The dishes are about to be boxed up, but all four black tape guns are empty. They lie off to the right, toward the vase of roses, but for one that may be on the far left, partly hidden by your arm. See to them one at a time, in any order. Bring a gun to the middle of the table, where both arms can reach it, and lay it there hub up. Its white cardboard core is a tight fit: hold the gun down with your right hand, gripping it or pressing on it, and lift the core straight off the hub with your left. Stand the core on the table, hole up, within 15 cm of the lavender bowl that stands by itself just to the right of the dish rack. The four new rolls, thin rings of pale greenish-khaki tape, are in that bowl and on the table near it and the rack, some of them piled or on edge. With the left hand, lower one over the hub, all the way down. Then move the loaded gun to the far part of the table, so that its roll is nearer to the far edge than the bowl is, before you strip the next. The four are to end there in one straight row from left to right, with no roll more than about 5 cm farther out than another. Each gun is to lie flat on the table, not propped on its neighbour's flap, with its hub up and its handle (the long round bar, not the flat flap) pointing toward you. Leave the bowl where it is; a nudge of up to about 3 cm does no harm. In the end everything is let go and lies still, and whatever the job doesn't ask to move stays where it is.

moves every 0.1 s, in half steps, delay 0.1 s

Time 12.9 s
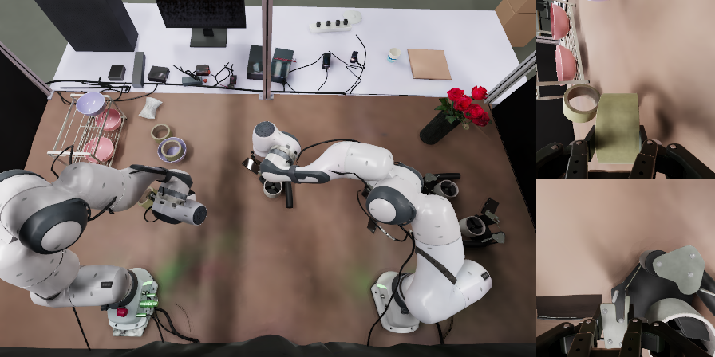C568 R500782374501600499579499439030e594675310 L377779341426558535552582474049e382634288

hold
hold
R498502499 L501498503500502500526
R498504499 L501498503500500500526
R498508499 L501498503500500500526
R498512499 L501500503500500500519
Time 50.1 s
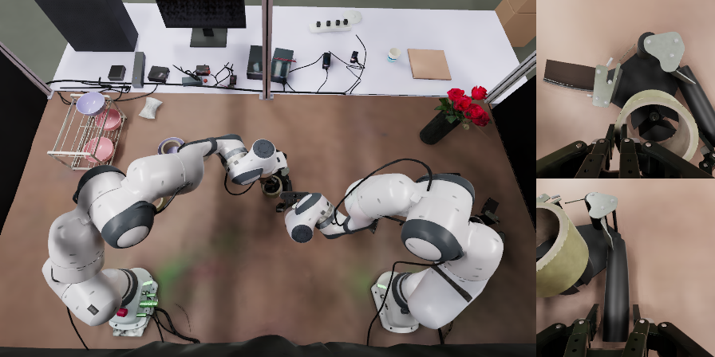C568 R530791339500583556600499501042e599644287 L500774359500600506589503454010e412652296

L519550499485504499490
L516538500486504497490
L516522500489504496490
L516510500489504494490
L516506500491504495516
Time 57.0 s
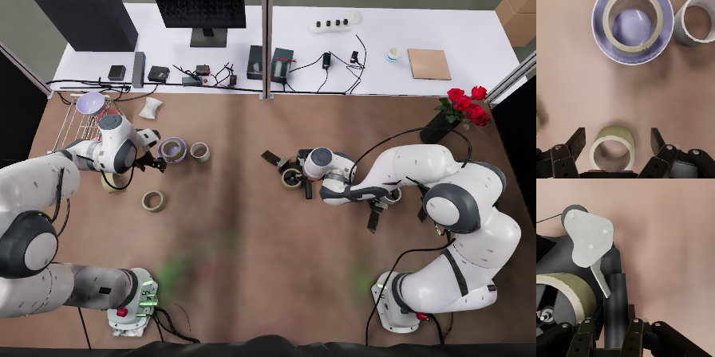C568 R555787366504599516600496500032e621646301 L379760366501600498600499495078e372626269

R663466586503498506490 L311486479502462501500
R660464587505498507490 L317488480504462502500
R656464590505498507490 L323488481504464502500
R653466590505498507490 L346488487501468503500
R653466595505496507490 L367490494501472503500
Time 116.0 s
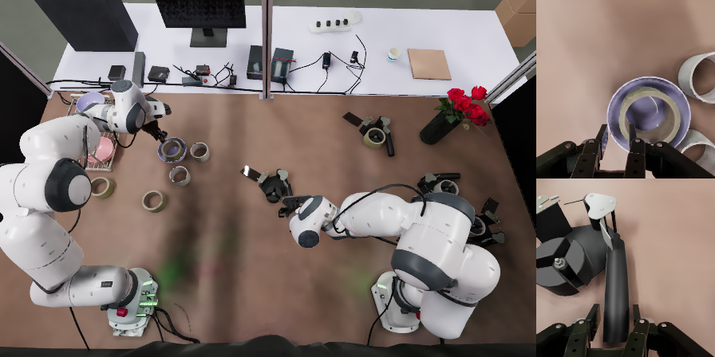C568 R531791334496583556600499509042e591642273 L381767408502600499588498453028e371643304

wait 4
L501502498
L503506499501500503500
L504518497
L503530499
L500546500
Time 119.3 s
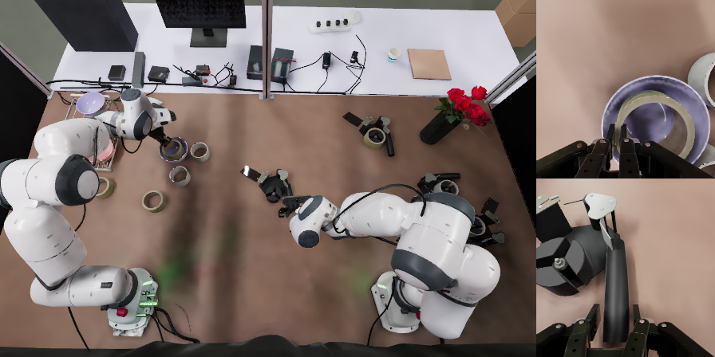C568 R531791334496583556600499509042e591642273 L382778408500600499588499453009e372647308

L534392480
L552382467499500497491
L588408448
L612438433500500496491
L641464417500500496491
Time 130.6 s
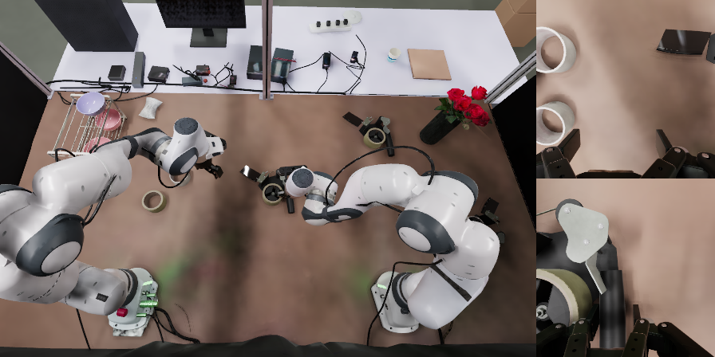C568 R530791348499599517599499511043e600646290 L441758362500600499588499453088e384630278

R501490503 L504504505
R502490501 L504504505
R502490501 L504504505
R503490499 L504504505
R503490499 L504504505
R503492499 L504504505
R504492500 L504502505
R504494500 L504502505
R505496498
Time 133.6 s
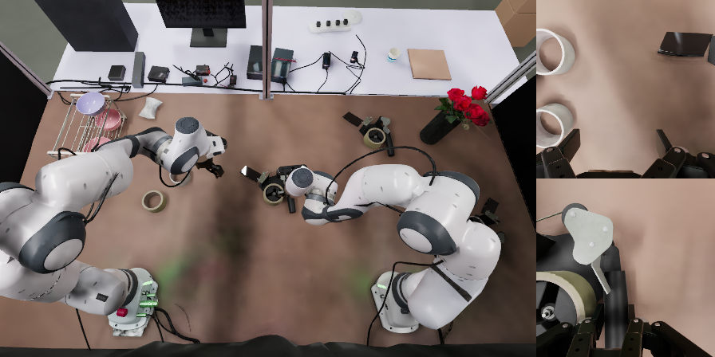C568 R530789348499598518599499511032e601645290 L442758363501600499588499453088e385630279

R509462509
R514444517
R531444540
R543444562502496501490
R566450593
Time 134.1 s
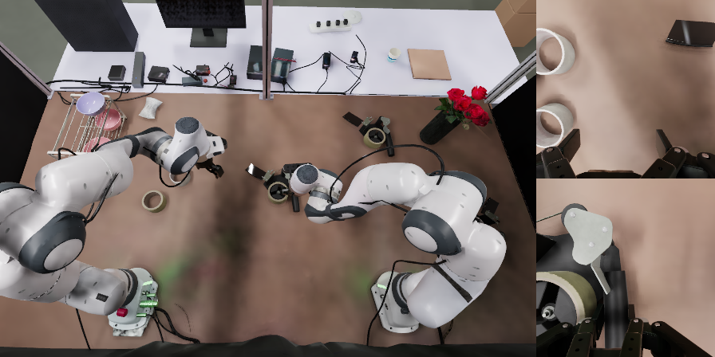C568 R537788350501599516600498507032e604644290 L442758363501600499588499453088e385630279

R583456611504498502490
R598460629
R606462640505498503490
R606462649505498503490
R602462656507498504490
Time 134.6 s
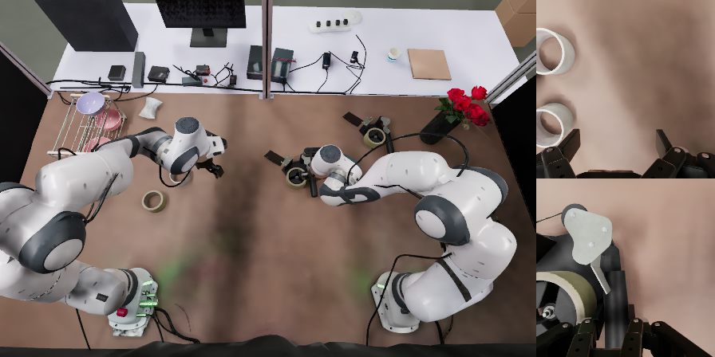C568 R563786371502599515600497503032e615643295 L442758363500600499588499453088e385630279

R599466661506498506490
R598472663504498505490
R598480667504498502490
R597482669504498502490
R588484664
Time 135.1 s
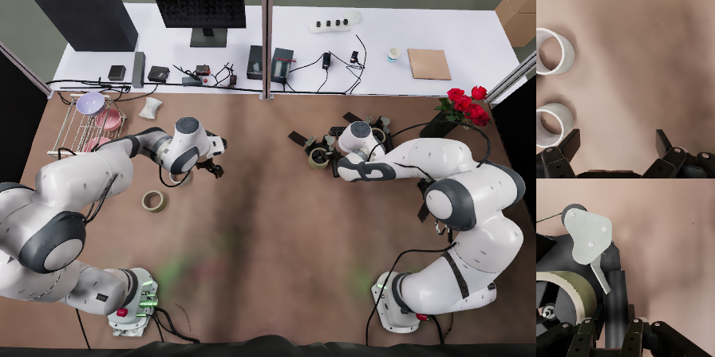C568 R588784393503599516600497499032e624646301 L442758363500600499588499453088e385630279

R581484660503498504490
R564484642503498504490
R547482626504496505490
R519482599504494505490
R501480578504494505490
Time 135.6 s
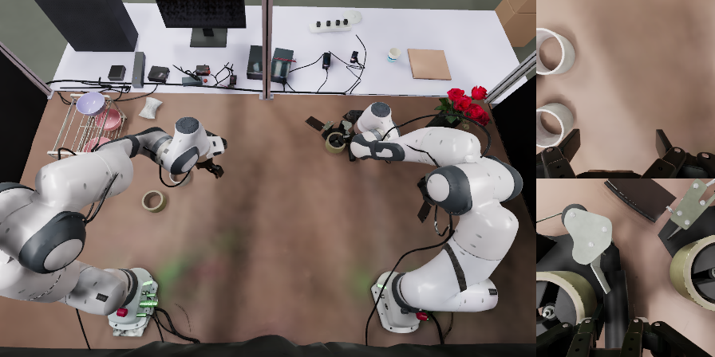C568 R609784413504599516600497496032e632653309 L442758363500600499588499453088e385630279

R483484557503494504490
R473486545503492504490
R472496539503492504490
R473504538503492504490
R474506538503492504490
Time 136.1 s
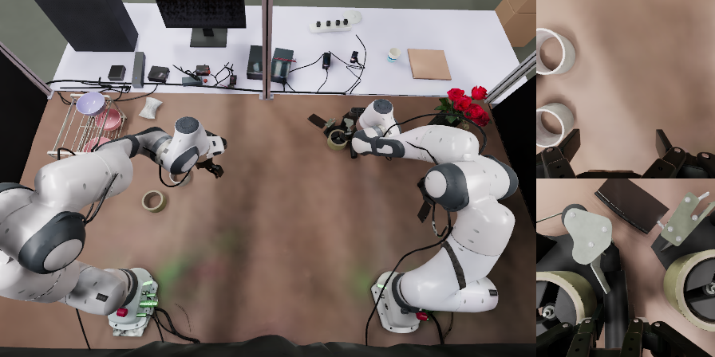C568 R611786417503599515600497496032e633657312 L442758363500600499588499453088e385630279

R475506541504492505490
R474496543505492503490
R475494541505492503490
R475492541505492503490
R476490539505492503490
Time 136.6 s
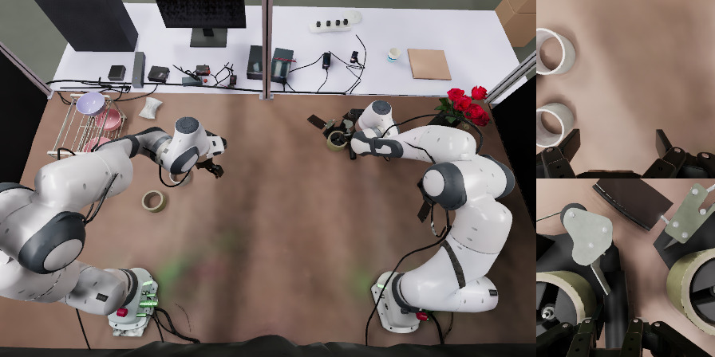C568 R611789417503599515600497496032e633659313 L442758363500600499588499453088e385630279

R476490539505492503490
R476490539505492503490
R478488536505494503490
R482488529505496503490
R489490519
R497490510
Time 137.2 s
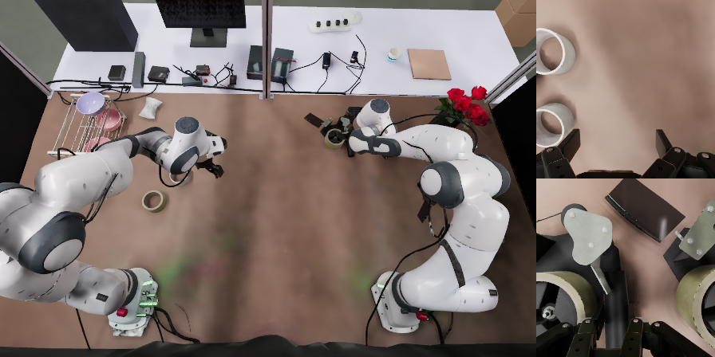C568 R607789421501599517600499499032e633661315 L442758363500600499588499453088e385630279

R501490503
R503492499
R502494496
R502494496
R502494496
R502494496
R503494495
R503494495
R503496495
R503496495
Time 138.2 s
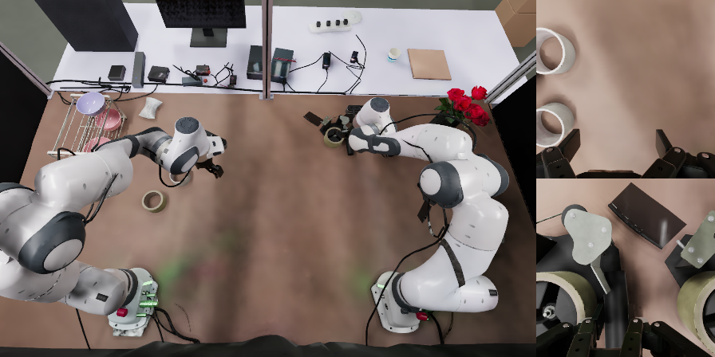C568 R607788422501598518600499499031e633661315 L442758363500600499588499453088e385630279

R503498495
R502500492
R502502492
R503502495
hold
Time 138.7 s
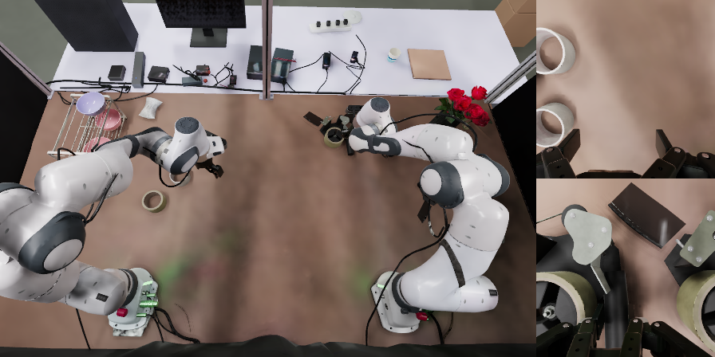C568 R607788422501598517600499499031e633661315 L442758363500600499588499453088e385630279

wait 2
R502502501
R502508501
R501512503
R499514502
R498514504
R497512505502500501519
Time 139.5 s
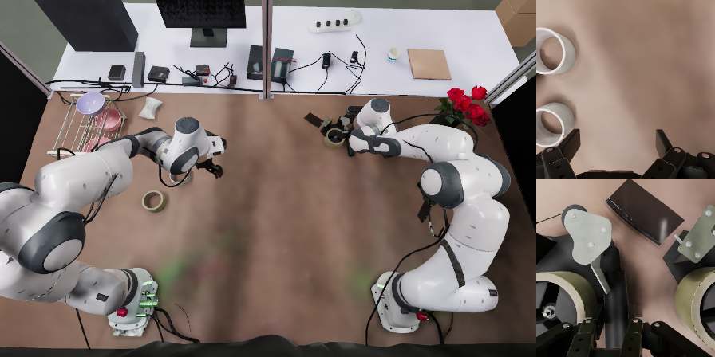C568 R608788421501599517600499499031e633660315 L442758363500600499588499453088e385630279

R496510507502500501519
R496510507502500501519
R495512504500500500511
R495516502
R496518500
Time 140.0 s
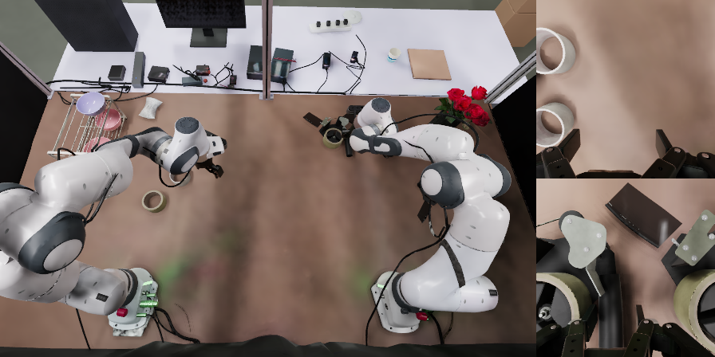C568 R608787422501598518600499499050e633660314 L442758363500600499588499453088e385630279

R496518500
R496518500
R495516502
R495510504
R496504507
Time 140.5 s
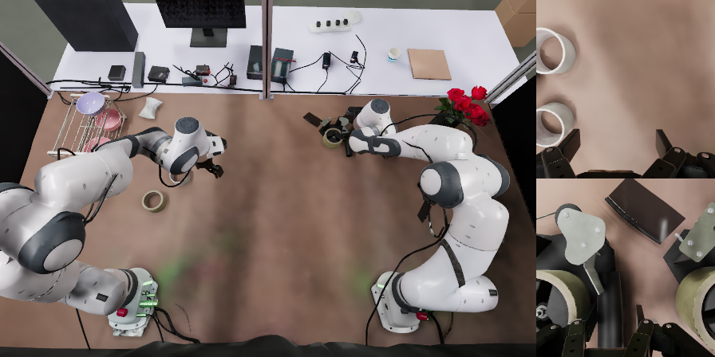C568 R608789421501599517600499499050e633661315 L442758363500600499588499453088e385630279

R498488508
R499478506
R506446497500498500500
R515418485500496500500
R538410459496488498500
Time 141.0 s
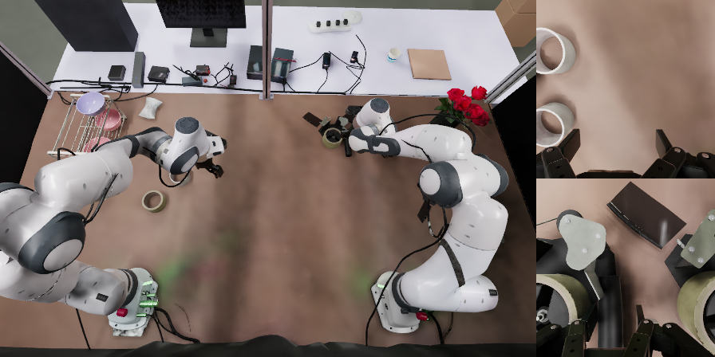C568 R607788423501598518600499499050e634661314 L442758363500600499588499453088e385630279

R562412431494482499500
R596430395489474499500
R621448366489468499500
R638458343488462498500
R647462330488458498500
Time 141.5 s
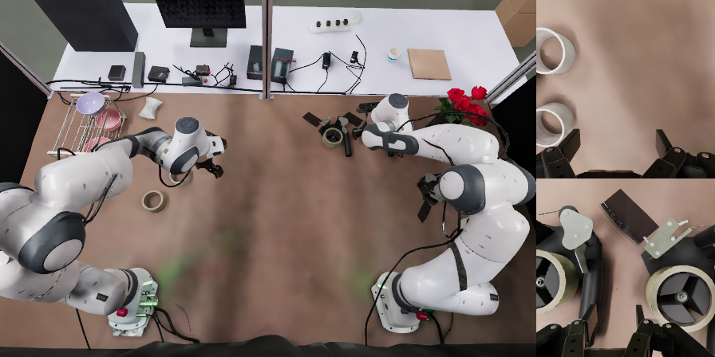C568 R620776415499599516599499514050e640651306 L442758363500600499588499453088e385630279

R647460327490456497500
R645458326490456497500
R640456326491456495500
R638456327492456493500
R638458327490454493500
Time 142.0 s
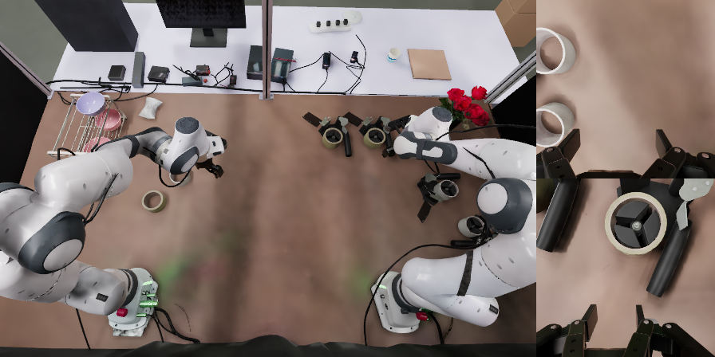C568 R651771387495599509590500544050e649637287 L442758363500600499588499453088e385630279

R636458326490454493500
R635458328491456491500
R634458329491456491500
R625460338491460491500
R615462347491462491500
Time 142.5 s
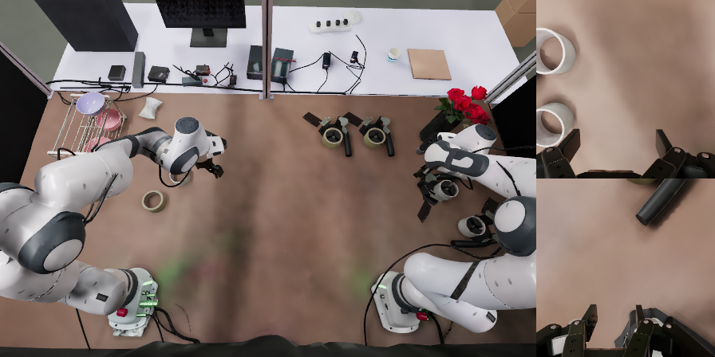C568 R676766365497600505575499567050e648630273 L442758363500600499588499453088e385630279

R590468372492470493500
R568472391494474494500
R540486419495482497500
R520496438495488497500
R505510453496494498500
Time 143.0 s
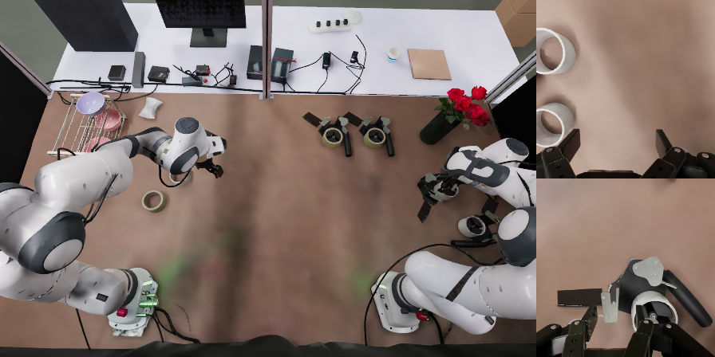C568 R693763348500600502562498579050e645627265 L442758363500600499588499453088e385630279

R500520462
R502518467
R505516473
R508512477
R510508478
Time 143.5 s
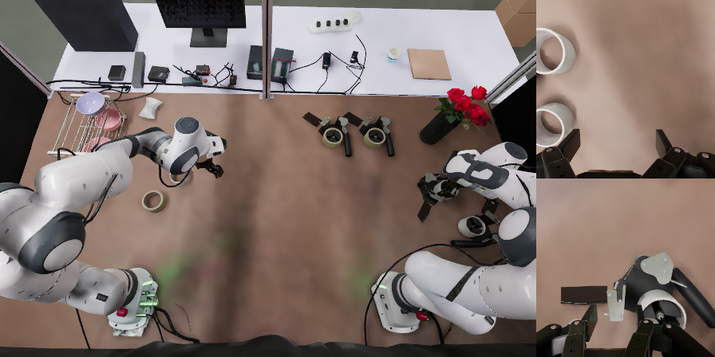C568 R693765345500600501561499579050e645627265 L442758363500600499588499453088e385630279

R509506480
R509506480
R508506481
R506502485
R503498490
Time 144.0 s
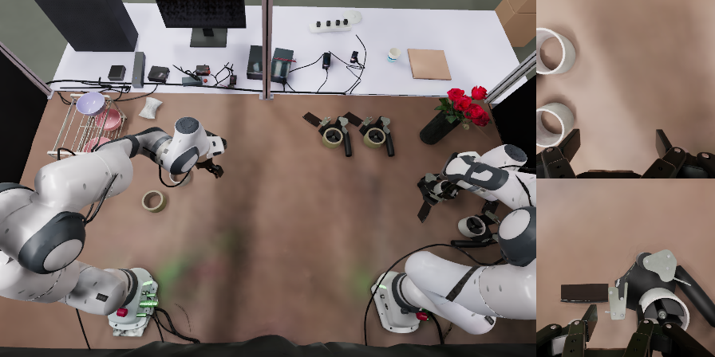C568 R693767344500600501560499580050e646627265 L442758363500600499588499453088e385630279

R503496495
R502494496
R501494498
R499494497
R499494497
R499494497
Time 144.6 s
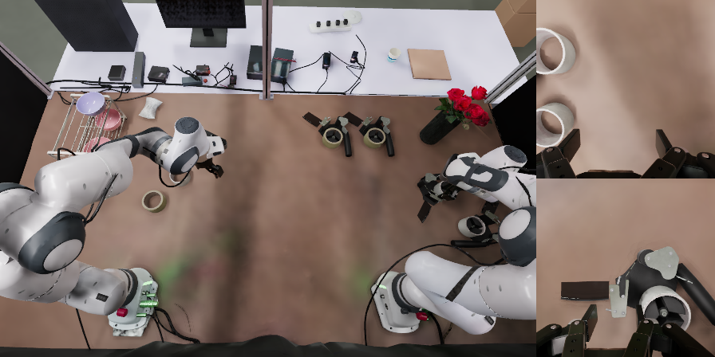C568 R694767343501600501560499580050e645627265 L442758363500600499588499453088e385630279

R499496497
hold
hold
hold
hold
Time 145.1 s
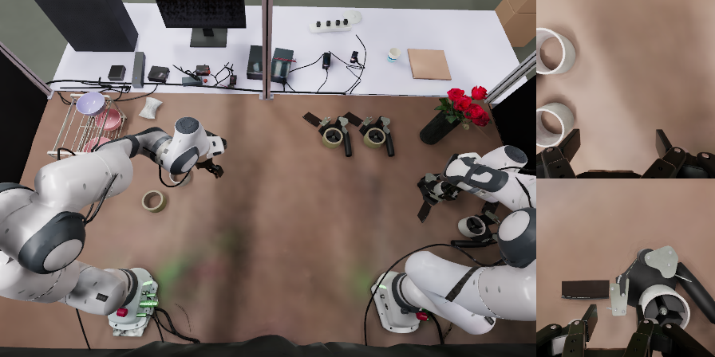C568 R694766343501600501560499580050e645627264 L442758363500600499588499453088e385630279

hold
R499502502
R500504500
R500514500
R500524500
R501542503
R502556505
R502570508
R504578509
R503578511
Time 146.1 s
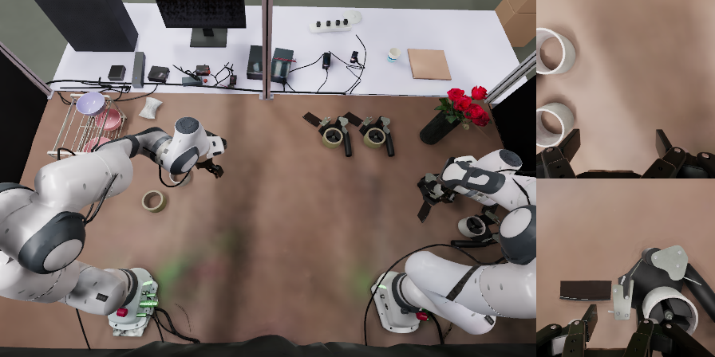C568 R694771341502600501558498581050e647628266 L442758363500600499588499453088e385630279

R502576513499506502500
R501562514499506502500
R500552516499506502500
R501536519502506501500
R502524522502506501500
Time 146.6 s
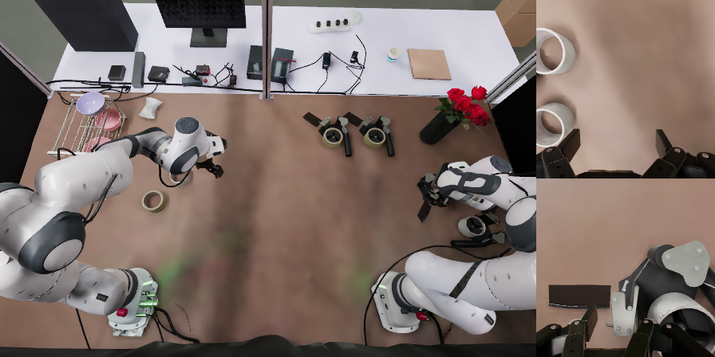C568 R694781340501600500558500582050e654631271 L442758363500600499588499453088e385630279

R502516522500506500500
R503514520500506500500
R501514519500506500500
R501514519500506500500
R500514516500504500460
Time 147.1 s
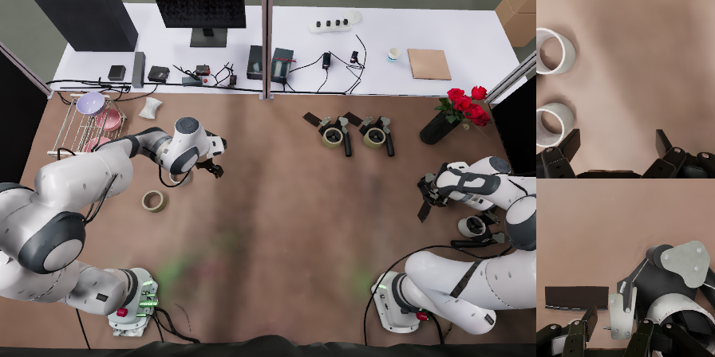C568 R694782341501600500559499581050e655631272 L442758363500600499588499453088e385630279

R500512513500504500460
R501510507500502500460
R501504503500500500470
R498504499499500502471
R498504499499500502471
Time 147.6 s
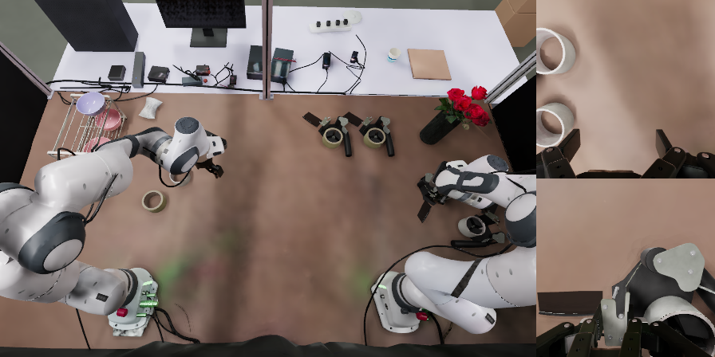C568 R694783343501600500560499580030e656632274 L442758363500600499588499453088e385630279

R498504499
R498504499
R498504499
R498504499
R498504499
R498504499
R498504499
R498504499
R498504499
R498504499
R498504499
R498504499
R498504499
R498504499
R498504499
R498504499
R498504499
R498494499
R498486499
R488454500499502502490
R477422504499504502490
R443408508500512500490
R414398512503520499490
R368412517504530497490
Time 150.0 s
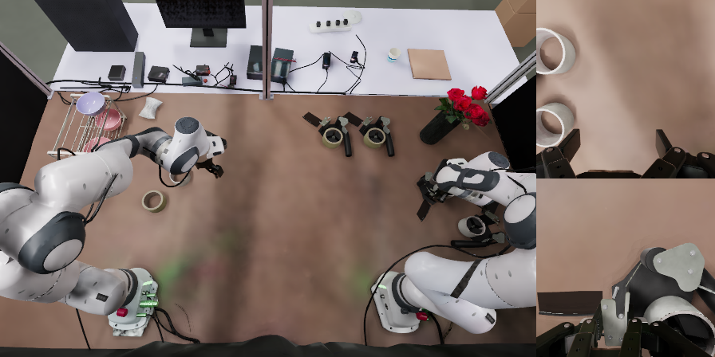C568 R690779345500600499564501577030e652631273 L442758363500600499588499453088e385630279

R333430514504536497490
R304450509502542496490
R289460506501546498490
R287464507502550496490
R292464510504552497490
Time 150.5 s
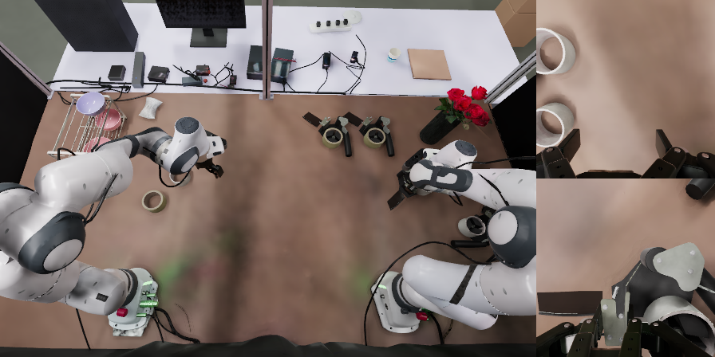C568 R658774351500600498580501560030e641628270 L442758363500600499588499453088e385630279

R299464514504552497490
R304464516504552497490
R305464524504552497490
R304468530504552497490
R303474536502550496490
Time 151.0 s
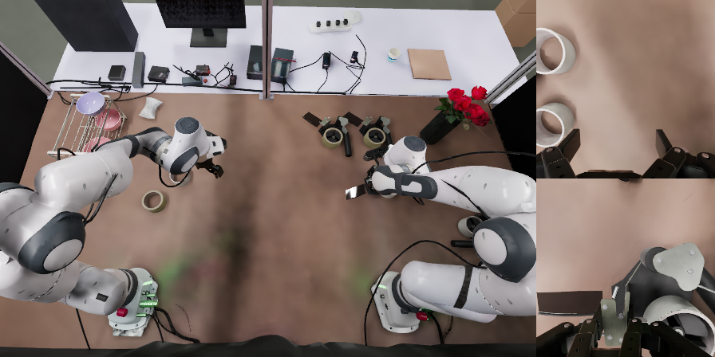C568 R616772355500600499595500530029e633628271 L442758363500600499588499453088e385630279

R303482536499550497490
R301486540498550499490
R300488541497550501490
R299488543497550501490
R299486543496550498490
